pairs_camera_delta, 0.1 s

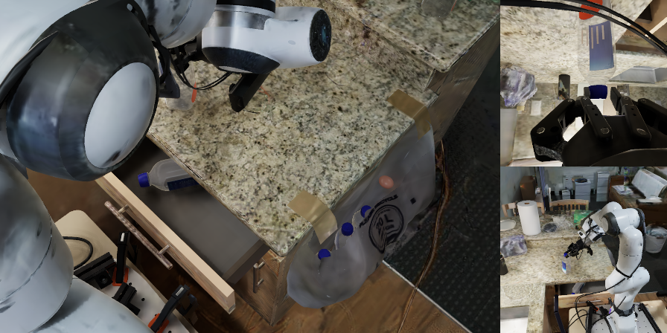R -145 -227 917, -71 -14 69, -55 72 -42, 39. Camera 854, 0 -50 -86

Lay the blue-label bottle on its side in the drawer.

position x=+3 y=-1 z=+4 rotation rx=-0.7 ry=+0.9 rz=+0.0 grip=-39
